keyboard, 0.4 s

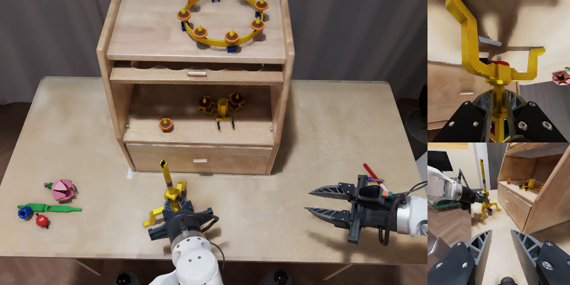R 215 695 270, -86 42 30, 33 0 94, 35. L -98 766 303, -31 51 81, -93 0 -36, 18. Camera 861, 0 85 52, 100 0 0

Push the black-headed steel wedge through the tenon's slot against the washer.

L> z26
